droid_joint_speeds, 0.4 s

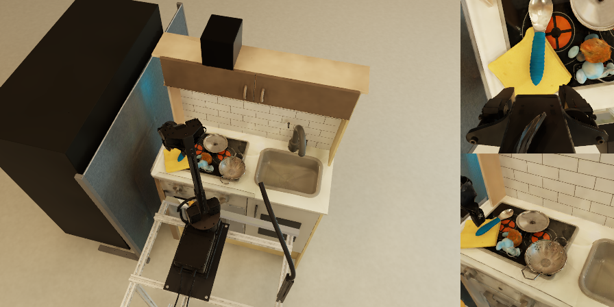R joints 41 18 29 -12 35 58, 253 185 83, 18 -2 -98, -15 -99 0, 51. Camera -421 -196 1156, 55 15 -82, 26 -97 0

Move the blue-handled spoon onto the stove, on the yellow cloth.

[0.00, -0.01, -0.01, 0.01, 0.02, -0.01, 0.00]
